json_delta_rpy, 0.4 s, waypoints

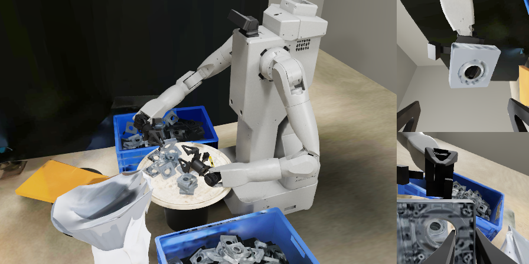R 546 1 232, -33 93 -15, 89 36 29, 20. L 465 87 213, 47 -86 20, 21 -11 -97, 89. Camera 881 1502 1352, -28 -78 -56, -94 34 0

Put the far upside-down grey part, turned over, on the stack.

{"right": {"position": {"x": -7.4, "y": 9.0, "z": 6.0}, "rotation": {"roll": 4.7, "pitch": 1.8, "yaw": -0.6}, "grip": 0.06}, "left": {"position": {"x": 6.6, "y": -17.2, "z": 2.0}, "rotation": {"roll": -1.0, "pitch": -4.4, "yaw": 0.0}}}
